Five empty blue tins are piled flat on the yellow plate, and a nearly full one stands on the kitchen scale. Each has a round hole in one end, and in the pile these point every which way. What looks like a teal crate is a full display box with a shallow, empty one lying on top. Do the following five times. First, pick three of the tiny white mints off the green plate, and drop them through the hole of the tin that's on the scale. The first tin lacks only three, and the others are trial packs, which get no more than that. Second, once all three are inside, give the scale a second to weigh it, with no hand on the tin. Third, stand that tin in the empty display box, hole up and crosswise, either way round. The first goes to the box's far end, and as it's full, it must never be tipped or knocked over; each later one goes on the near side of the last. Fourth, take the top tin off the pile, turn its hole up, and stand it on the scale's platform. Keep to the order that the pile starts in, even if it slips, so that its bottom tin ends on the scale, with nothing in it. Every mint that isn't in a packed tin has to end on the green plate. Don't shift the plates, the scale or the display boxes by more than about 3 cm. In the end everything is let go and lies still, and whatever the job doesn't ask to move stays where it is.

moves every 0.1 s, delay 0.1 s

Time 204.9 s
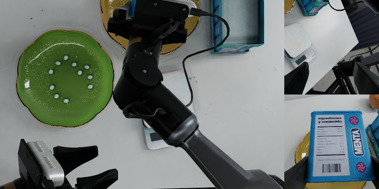C588 R501653292504569573600503492080 L481632222582550526557429459064

R499467475508480500500
R498473479507484500500
R498472478508483500500
R499471475508480500500
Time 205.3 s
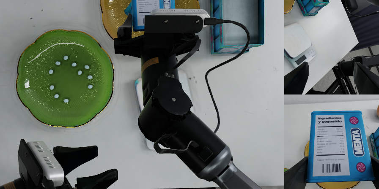C588 R502645286491564576600505508080 L481632222582550526557429459064

R499478480506484500500
R497475477507483500500
R500474474507481501500
R501472469508478501500
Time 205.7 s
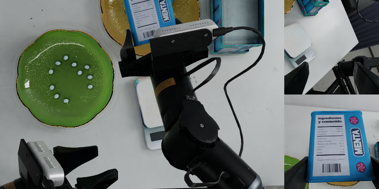C588 R502635277472558577595504532080 L481632222582550526557429459064

R501470467508476502500
R500471467509476502500 L500495505499499498500
R500473466509476502500 L500491510499498495500
R500475466509476502500 L500483517497496490500
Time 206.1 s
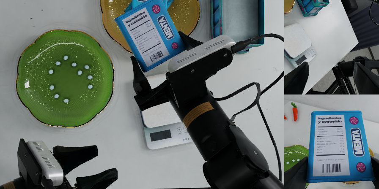C588 R503626267451551570583502556080 L480631224583548528555427460064

R500477466509476502500 L501475522497495487500
R499480466509476503500 L502471526496494484500
R499482467509476503500 L503470528496494484500
R499489476506483502500 L503479519497496489500
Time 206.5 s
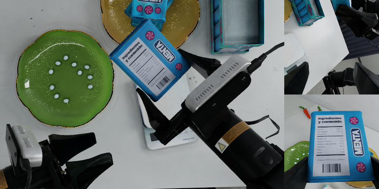C588 R504620258434543561567499574080 L480625232587537532547417468064

R498497477505485501500 L503482517498497490500
R500502477504486501500 L504482516499497491500
R500505477504485501500 L504482517499497491500
R498502482502489502500 L503486512499498493500
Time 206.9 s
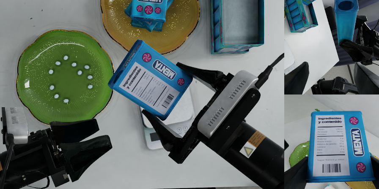C588 R504619251423539551553494584080 L482620238590528534538411474064

R497505486501492502500 L503490510500498495500
R498508490500495501500 L503492508501498497500
R499511491500496501500 L503493508
R499510492499496501500 L503493508501499498500
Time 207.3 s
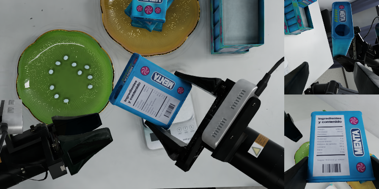C588 R504621250421537548549493587080 L482619240590526536536410475064

R498509492499496501500 L504494507
R498508492499496501500 L505494506501499498500
R498509492499496501500 L505493506
R498506493499497502500 L503494505
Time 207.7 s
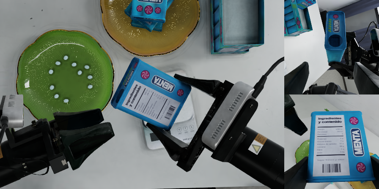C588 R505624249420537547548492588080 L483618241590525536534409476064

R498503493 L502495504
R498501494 L501496502
R498500494 L501496502
R498500494 L501496502
